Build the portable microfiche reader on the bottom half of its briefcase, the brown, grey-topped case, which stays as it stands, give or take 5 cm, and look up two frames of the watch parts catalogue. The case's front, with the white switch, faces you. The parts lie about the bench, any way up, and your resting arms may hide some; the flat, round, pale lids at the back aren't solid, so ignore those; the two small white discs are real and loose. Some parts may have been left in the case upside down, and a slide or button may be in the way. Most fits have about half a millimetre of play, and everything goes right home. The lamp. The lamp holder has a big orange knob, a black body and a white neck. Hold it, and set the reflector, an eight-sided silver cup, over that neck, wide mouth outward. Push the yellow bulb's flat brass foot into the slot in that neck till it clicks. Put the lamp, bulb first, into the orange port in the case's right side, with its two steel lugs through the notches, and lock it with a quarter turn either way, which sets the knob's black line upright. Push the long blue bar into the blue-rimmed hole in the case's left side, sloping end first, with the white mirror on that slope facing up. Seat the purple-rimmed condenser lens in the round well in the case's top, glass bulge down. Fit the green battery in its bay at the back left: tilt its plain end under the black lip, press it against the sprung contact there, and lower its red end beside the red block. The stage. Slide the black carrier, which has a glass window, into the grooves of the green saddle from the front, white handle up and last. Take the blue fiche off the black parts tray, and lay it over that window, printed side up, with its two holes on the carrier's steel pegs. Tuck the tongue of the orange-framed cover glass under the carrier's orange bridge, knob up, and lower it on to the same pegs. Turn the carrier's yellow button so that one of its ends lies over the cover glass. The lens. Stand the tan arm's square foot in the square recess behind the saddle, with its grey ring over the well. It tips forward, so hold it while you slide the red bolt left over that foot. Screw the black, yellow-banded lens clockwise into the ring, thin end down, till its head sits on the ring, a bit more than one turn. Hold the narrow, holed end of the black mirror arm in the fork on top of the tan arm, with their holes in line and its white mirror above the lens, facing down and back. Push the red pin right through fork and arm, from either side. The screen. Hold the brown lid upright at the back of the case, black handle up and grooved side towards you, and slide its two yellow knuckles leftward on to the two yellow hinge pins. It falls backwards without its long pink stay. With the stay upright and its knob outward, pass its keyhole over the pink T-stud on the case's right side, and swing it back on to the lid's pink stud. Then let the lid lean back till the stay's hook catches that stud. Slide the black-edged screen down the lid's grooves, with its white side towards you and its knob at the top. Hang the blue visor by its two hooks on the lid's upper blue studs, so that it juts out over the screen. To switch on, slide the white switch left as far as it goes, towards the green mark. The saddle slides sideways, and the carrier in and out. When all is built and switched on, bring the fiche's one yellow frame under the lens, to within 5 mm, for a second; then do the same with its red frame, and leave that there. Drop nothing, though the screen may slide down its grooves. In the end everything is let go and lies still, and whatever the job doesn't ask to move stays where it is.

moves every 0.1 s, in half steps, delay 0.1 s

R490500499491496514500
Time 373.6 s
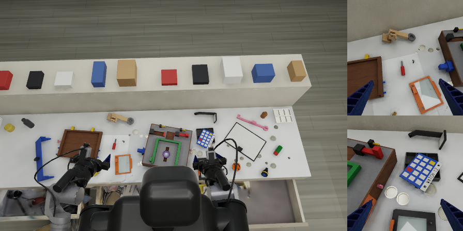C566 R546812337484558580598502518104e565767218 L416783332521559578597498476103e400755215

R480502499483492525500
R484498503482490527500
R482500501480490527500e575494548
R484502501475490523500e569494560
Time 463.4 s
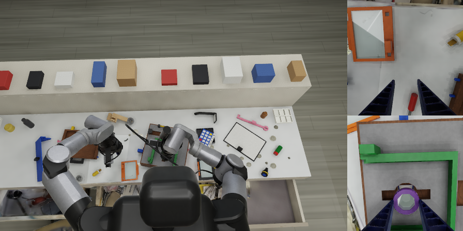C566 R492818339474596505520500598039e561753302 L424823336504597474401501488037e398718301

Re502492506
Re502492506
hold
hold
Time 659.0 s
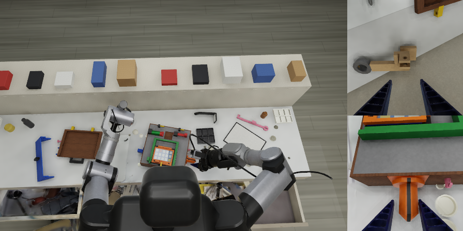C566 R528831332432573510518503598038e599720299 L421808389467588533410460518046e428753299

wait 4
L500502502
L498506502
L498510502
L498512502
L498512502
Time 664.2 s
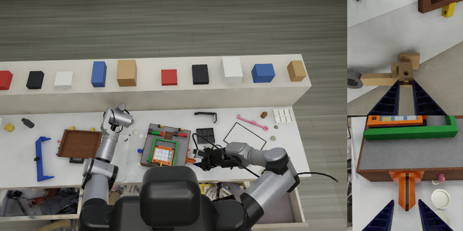C566 R533827332433573510517502599038e602716298 L417819393468588534410460518021e429751301

R511464517512476493500e504472498
R501474524515472491500e496484506
R490476532519470491500
R490480530519470491500
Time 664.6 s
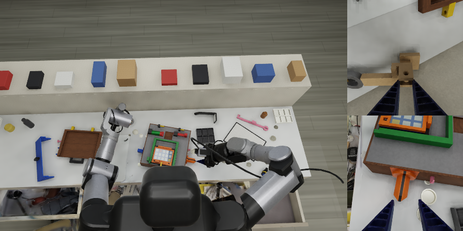C566 R535820335436576505499492600038e602710298 L417819393468588534410460518021e429751301

R490482528517470489490
R492482528517470489490
R492480530517470489494e492496508
R494482530517470489500e496502506
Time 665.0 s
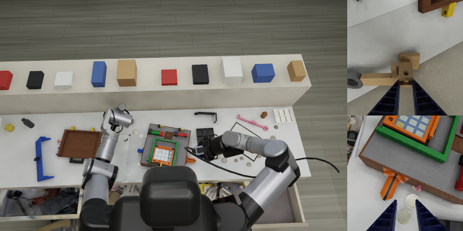C566 R533816340441581501475481595029e598706302 L417819393468588534410460518021e429751301

R488478531519470491500
R488480529519470491500
R490480530517470491500
R492482528517470489500
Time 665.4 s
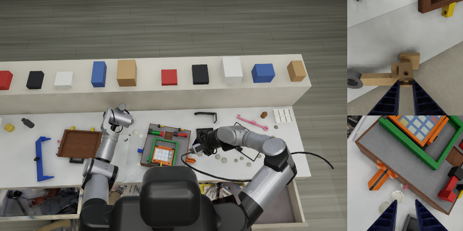C566 R531813346447585499453472584029e595706304 L417819393468588534410460518021e429751301

R490480530519470489500e494506506
R490480528517470491500e498512502
R488480527516472493500
R490480530517472491500
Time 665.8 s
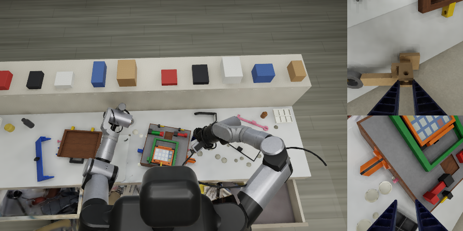C566 R530809351455589499433467567029e593706306 L417819393468588534410460518021e429751301

R490480530517470489500
R490478532519470489500
R488478529519470491500e490500507
R490480528517470491500e490504507
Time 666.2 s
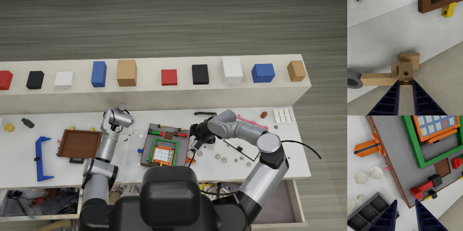C566 R528805357462592501418466545029e590704308 L417819393468588534410460518021e429751301

R488486527517470491500
R488488527517472491500
R491490518510484495500
R493504510504494498500
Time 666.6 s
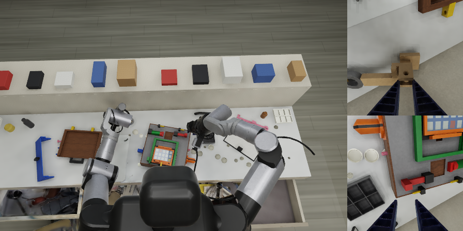C566 R526802362467594504409467524029e587704310 L417819393468588534410460518021e429751301

R494516506502496498500
R494518504
R494514502500498498500
R496514504502498498500
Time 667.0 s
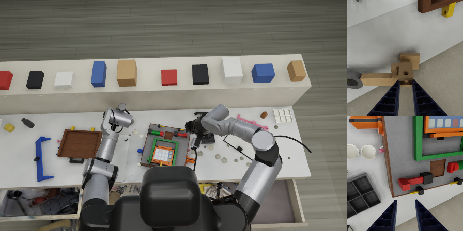C566 R524805363468595505407468520029e585705311 L417819393468588534410460518021e429751301

R496514504
R498514502500498500500
R498510502
R498504502
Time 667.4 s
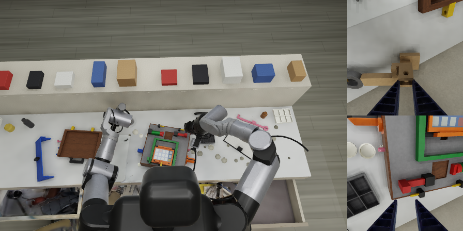C566 R524807364469595505407469518029e584707312 L417819393468588534410460518021e429751301

hold
hold
hold
L502474500
L502450498500502500490
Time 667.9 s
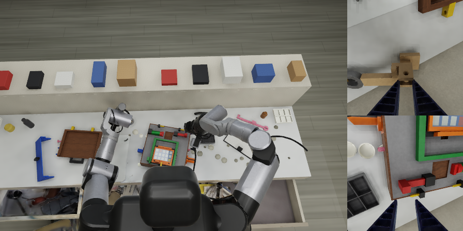C566 R524808364469595505407468518029e583707312 L417818392468588534410460518021e428751301

L514428499498510500490
L527422491496518498490
L545422488496526494490
L553428485494532494490
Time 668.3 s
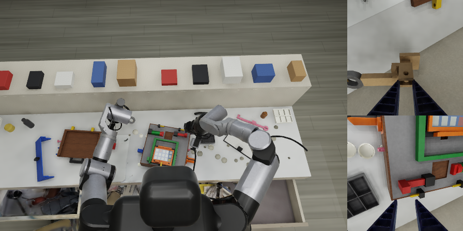C566 R524808364469595505407468519029e583707312 L422805391472590534412462529021e425750301

L557446481492534496490
L557454483494532494490
L557466481494532494490
L555474483492534496490
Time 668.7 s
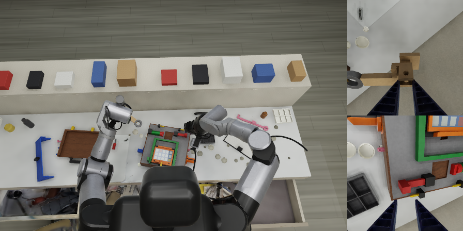C566 R524808364469595505407468519029e583707312 L435795386485593534421468552021e424749301

L555486481492534496490
L557492481492534494490
L559498477492534494490e492486506
L559498479492534496490e491482510
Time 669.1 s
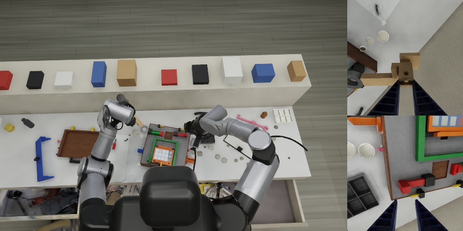C566 R524808364469595505407468519029e583707312 L448793382498595531436475573021e424747302

L553498481492534498490
L557498481492534496490
L559500479490534493490
L559500477490534493490
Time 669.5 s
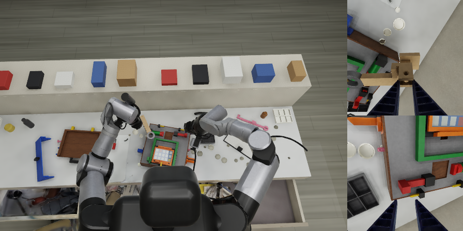C566 R524808364469595505407468519029e583707312 L460793377509597524457482588021e425744304

L557498479490532495490e505474516
L557498477490534495490e507470518
L551498481492534496490
L555500479492532496490
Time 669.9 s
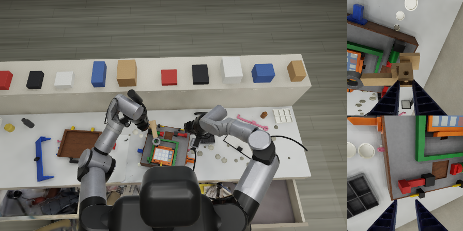C566 R524808364469595505407468519029e583707312 L473793372518597514480490598021e428740308

L561500479492534496490
L559500479490534493490
L533500488494518496490e513472513
L527504491496514498490e509474511
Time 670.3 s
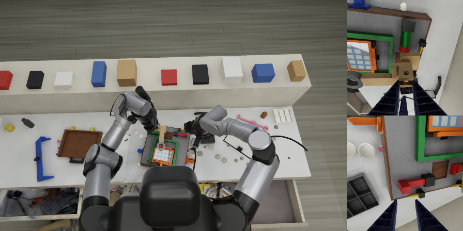C566 R524808364469595505407468519029e583707312 L485793368524597503504496600021e435736311

L525510491496518500490
L533508488494518498490
L520504493496512498490
L508510498
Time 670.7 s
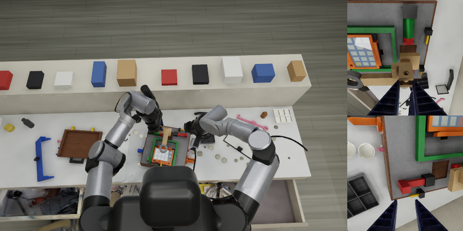C566 R524808364469595505407468519029e583707312 L491794366525597497516499599021e439733312

L504518498
L502518498e498494502
L500516498498502500490e498490504
L494512502
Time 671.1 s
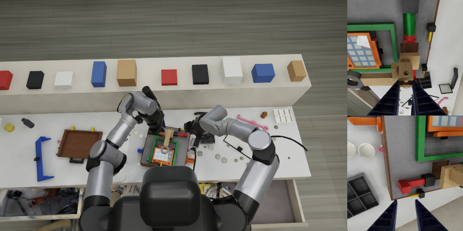C566 R524808364469595505407468519029e583707312 L492797365526596496518499598021e440732312

L500510500
L502510500
L502510498
L500510498
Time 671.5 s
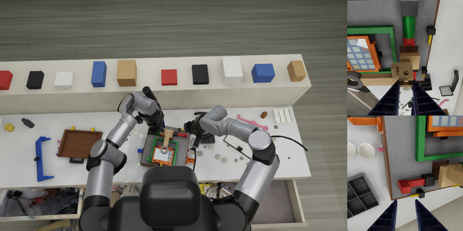C566 R524808364469595505407468519029e583707312 L492799366526596496518500598021e440732313

L500506498
hold
hold
hold
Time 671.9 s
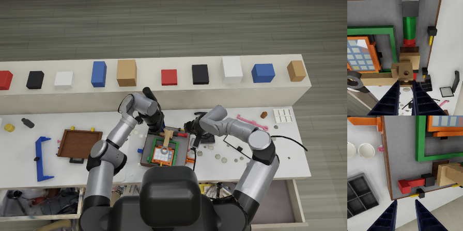C566 R524808364469595505407468519029e583707312 L492800365526597496518500598021e441732312

L498506500
L498510502
L498510500
L498510500
L498510500500500498490
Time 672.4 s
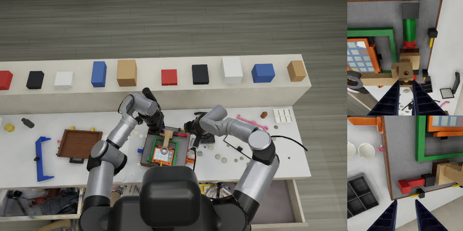C566 R524808364469595505407468519029e583707312 L492801365526597496518500598021e441733312

L498510500
L498508500
L500508502
L500508502
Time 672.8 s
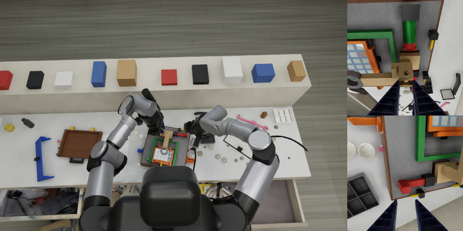C566 R524808364469595505407468519029e583707312 L492803366527596496518499598021e441733312

L500508500
L500508500
L500508500
L500508498
